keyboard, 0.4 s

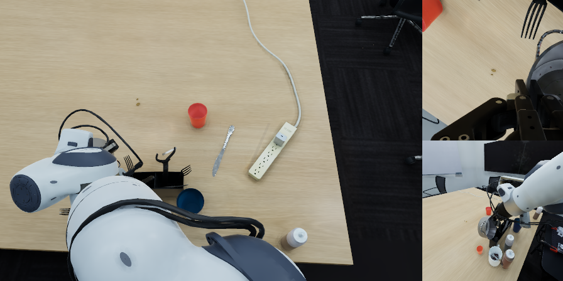R -284 748 351, 8 79 61, -81 41 -42, 8. Camera 986, 1 89 46, 100 -1 0

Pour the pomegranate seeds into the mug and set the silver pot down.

> d102 r9 w30 k17 e13 j4 x8
